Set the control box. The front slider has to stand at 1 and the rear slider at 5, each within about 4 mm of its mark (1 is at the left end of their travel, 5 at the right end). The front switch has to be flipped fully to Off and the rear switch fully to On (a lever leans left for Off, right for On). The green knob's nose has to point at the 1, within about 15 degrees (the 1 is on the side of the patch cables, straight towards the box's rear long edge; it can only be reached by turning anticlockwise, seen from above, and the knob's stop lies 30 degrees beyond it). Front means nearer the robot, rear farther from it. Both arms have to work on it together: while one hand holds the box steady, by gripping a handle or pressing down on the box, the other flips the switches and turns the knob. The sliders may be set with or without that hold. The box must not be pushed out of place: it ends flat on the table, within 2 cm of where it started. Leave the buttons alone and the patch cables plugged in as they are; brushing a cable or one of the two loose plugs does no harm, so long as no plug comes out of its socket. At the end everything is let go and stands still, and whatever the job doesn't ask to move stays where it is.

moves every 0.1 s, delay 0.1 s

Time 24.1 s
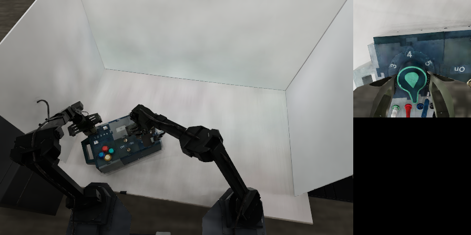C560 R464726352499600500593501536043 L402727357514599509411517457000

R500489500501500501515 L501506496
R499488500 L501505497
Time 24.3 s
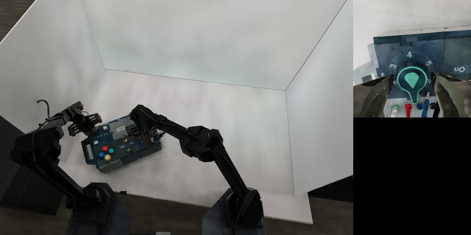C560 R464726352499600500593501536058 L402727357514599509411517457000

R500488500 L501506496
R500488500 L502506496
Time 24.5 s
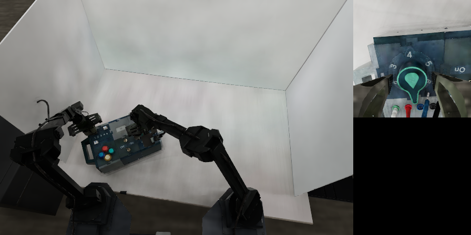C560 R464726352499600499593501536058 L402727357514599509411517457000

R500488500 L501505497
R500476500 L501494496
R500464500 L501482496
R499448500501500502510 L502466495499501500540
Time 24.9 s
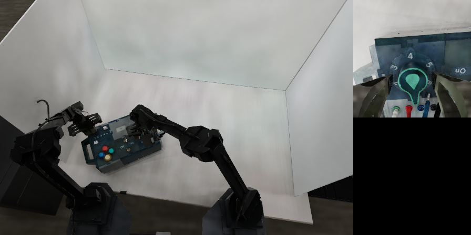C560 R465724352501600498593500536058 L403726356515599507411516457000

R499436501502500503510 L501452498501500501540
R506436495502500503506 L502449492502500501540
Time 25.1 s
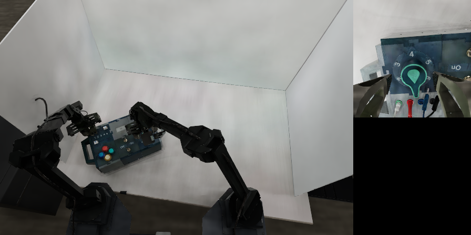C560 R465717352501600498593500536066 L403719355515599506411516456029

R513439489502500503500 L504451483502501501538
R514453488502499503500 L504465483502501501525
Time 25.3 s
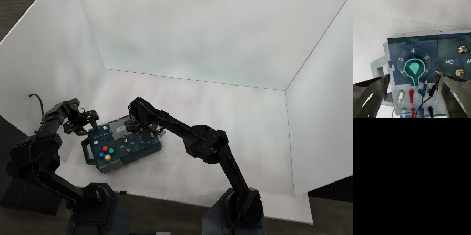C560 R467708350500600499593500536067 L404711352514599507411516457056

R514469489 L504479484501500500512
R512480489 L504490486
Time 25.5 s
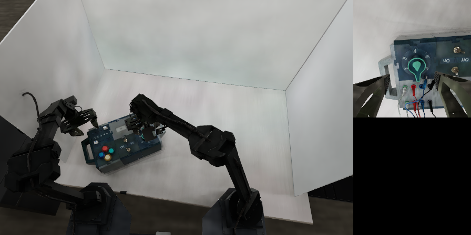C560 R469704349500600499593501536067 L404707350514599507411516458067

R511483491 L503492488
R508483492 L503493488
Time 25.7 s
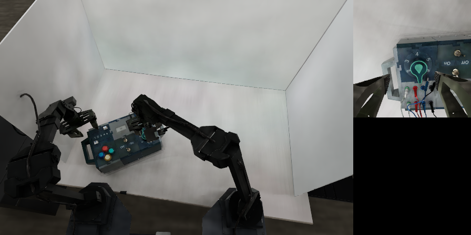C560 R471703347500600499593500536067 L405706348514599507411516457067

R507483492 L503493490
R507484493 L503494490
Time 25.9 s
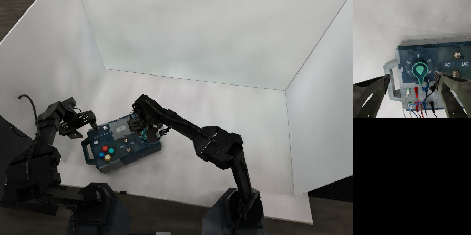C560 R472702346500600499593501536067 L405705346514599507411516457067

R507485494 L502495491
R506486494 L503496492
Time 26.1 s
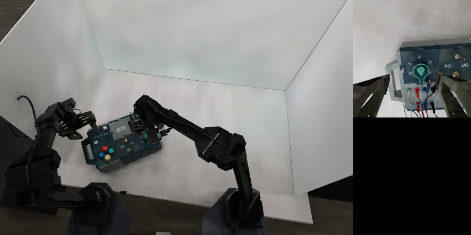C560 R473701345500600499593501536067 L405704345514599507411516457067

R505487496 L502497494
R504487495 L502497494
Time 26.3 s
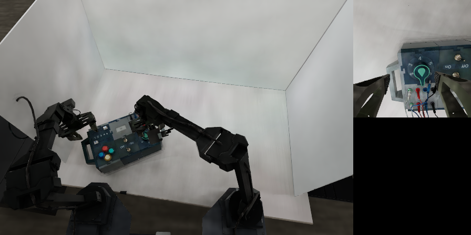C560 R474701345500600499593501536067 L406704344514599507411516457067

R505488495 L502497494
R505488494 L502497493
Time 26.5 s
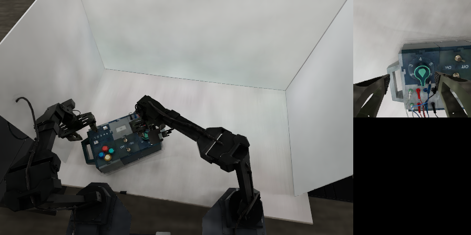C560 R475700344500600499593501536067 L406704343514599507411516457067

R505488494 L502498493
R505488494 L502498493
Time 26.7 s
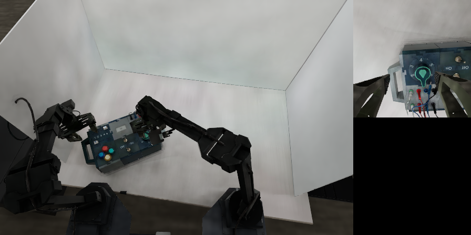C560 R475700344500600499593501536067 L406703342514599507411516457067

R505488494 L502498493
R506489495 L502498493
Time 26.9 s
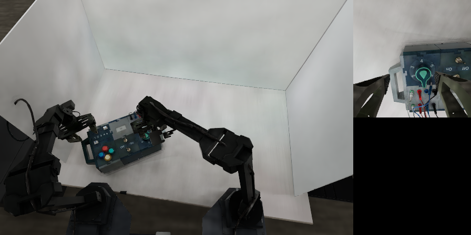C560 R476700343500600499593501536067 L406703342514599507411516457067

R505489494 L502498492
R505490494 L502498493
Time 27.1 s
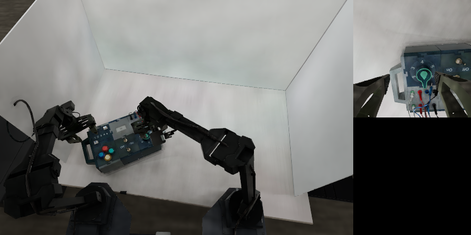C560 R477699343499600500593501536067 L406703341514599507411516457067

R505490494 L502498493
R504490495 L502498494
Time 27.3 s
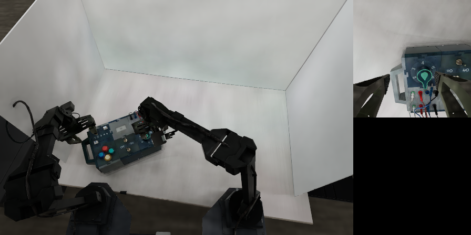C560 R478699342499600500593501536067 L407703340514599508411516457067

R502490496 L501499496
R502491497 L501500497
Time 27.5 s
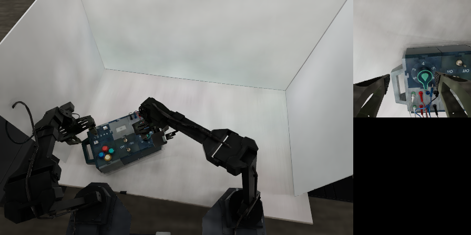C560 R478699342499600500593501536067 L407702339514599508411516457067

R501490497
R501491497 L501500498
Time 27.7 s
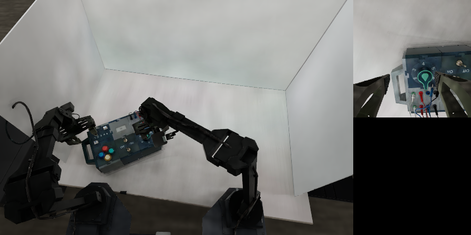C560 R478699342499600500593501536067 L407703339514599507411516457067

R501491497
R501491498
R501490498
R501490498
R501490498
R500491498
R501491498
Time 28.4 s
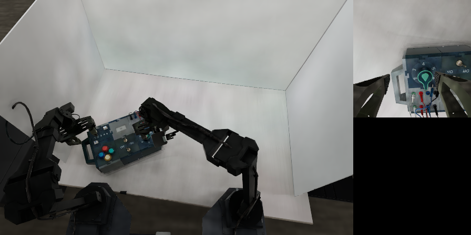C560 R478699342499600500593501536067 L407703339514599507411516457067

R501491498
R500490498
R501491498
R501491497
R501491498
R501490499
R500490498
R500491498
R501491499
R501491498
R501490498
R501491498
R501491497
R500490498
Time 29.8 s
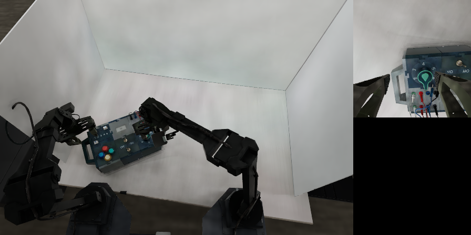C560 R478698342499600500593501536067 L407702339514599508411516457067

R501493498
R501495498
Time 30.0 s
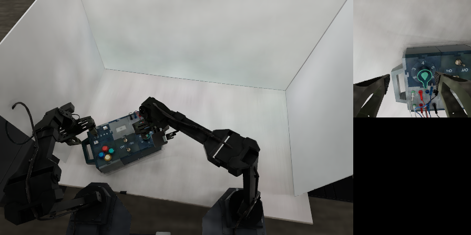C560 R478698342499600500593501536067 L407702339514599508411516457067

R500494498
R501495498
R501495498
R501495498
R501494498
R501495499
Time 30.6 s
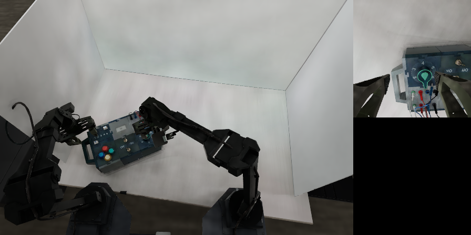C560 R478698341499600500593501536067 L407702339514599508411516457067

R501496499
R500497498
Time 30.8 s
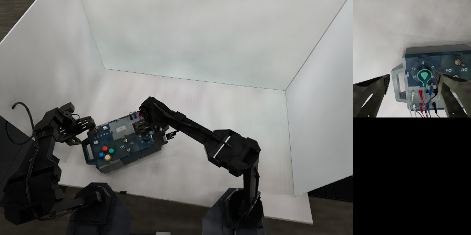C560 R478697341498600500593501536067 L407702339514599508411516457067

R500497498
R500497498
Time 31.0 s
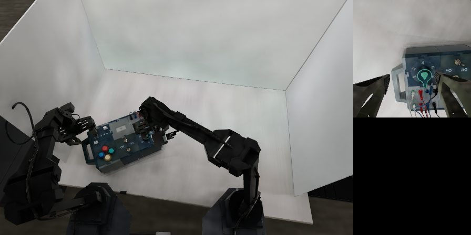C560 R478697341498600500593501536067 L407702339514599508411516457067

R501497499
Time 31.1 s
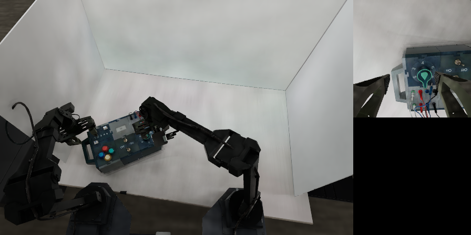C560 R478697341498600500593501536067 L407702339514599508411516457067

done
